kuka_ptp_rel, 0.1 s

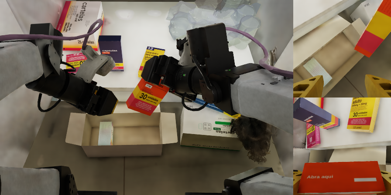R joints 20 68 30 -5 -18 38, 282 -20 259, 55 54 -64, 5 -78 -62, 71. L joints 6 73 39 -44 34 35, 231 113 230, 23 -54 -81, -57 -75 33, 49. Camera -89 3 711, 57 2 -82, 2 -100 -1

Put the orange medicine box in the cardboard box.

R: PTP_REL {A1 0.62, A2 -0.35, A3 -0.37, A4 0.15, A5 -0.27, A6 1.24}
R: GRIP(68.2)
L: PTP_REL {A1 1.30, A2 1.69, A3 1.19, A4 -1.80, A5 3.14, A6 4.85}
L: GRIP(49.4)
